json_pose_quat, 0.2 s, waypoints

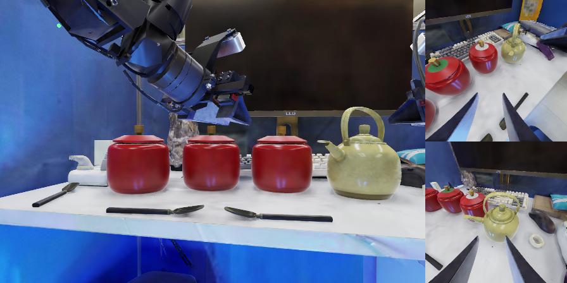R 396 -304 140, 90 31 -32, 32 -95 -2, 45. L 388 -35 137, 63 -65 -44, -72 -69 -2, 43. Camera -37 -8 116, 100 1 -3, 1 -100 1
{"right": {"position": [0.396, -0.304, 0.140], "rotation": [0.103, -0.803, -0.125, -0.574], "gripper": 0.045}, "left": {"position": [0.388, -0.035, 0.137], "rotation": [0.203, 0.777, -0.338, 0.491], "gripper": 0.043}}

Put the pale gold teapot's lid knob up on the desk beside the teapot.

{"right": {"position": [0.410, -0.305, 0.143], "rotation": [0.109, -0.801, -0.141, -0.572], "gripper": 0.044}, "left": {"position": [0.400, -0.064, 0.136], "rotation": [0.216, 0.767, -0.370, 0.477], "gripper": 0.042}}
